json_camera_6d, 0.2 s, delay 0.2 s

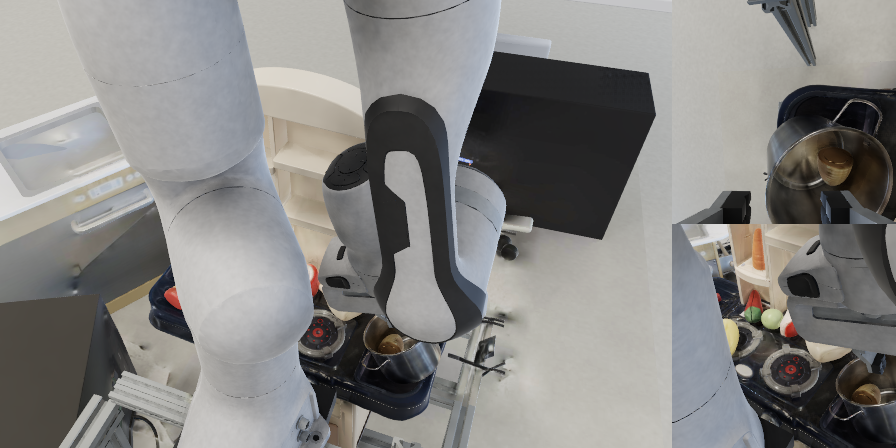R 102 127 783, 30 66 69, -92 -1 40, 39. Camera 732, 0 -72 -70
{"arm": {"position": [0.102, 0.127, 0.783], "rotation": [-0.268, 0.753, -0.601, -0.916, -0.005, 0.402], "gripper": 0.039}}

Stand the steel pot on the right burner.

{"arm": {"position": [0.105, 0.127, 0.784], "rotation": [-0.275, 0.752, -0.599, -0.912, -0.007, 0.410], "gripper": 0.039}}
